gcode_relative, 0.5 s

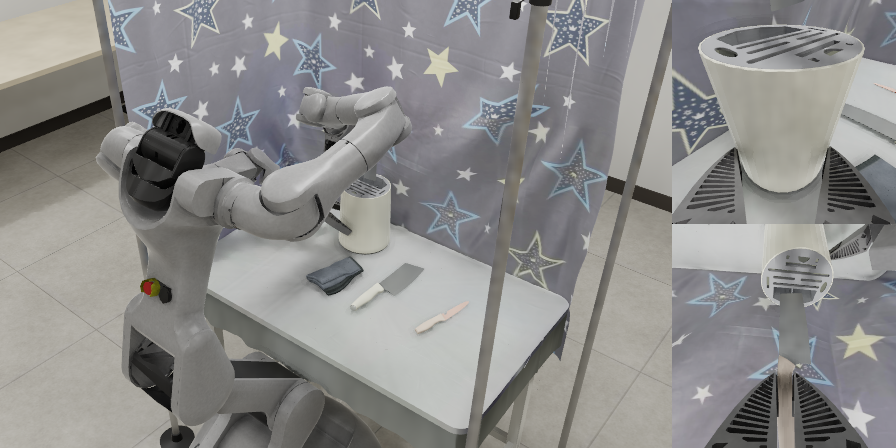R 719 104 396, 84 9 -53, -11 99 1, 19. L 692 176 81, 56 -56 -61, -71 -70 -1, 113. Camera -765 -996 1345, 63 53 -56, 64 -77 0

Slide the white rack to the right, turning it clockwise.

T1 G91 G1 X1.2 Y-0.3 Z-2.9 A-0.4 B-0.3 C0.2 S13.9
T2 G91 G1 X0.0 Y0.0 Z0.0 A0.0 B0.0 C0.0 S111.2
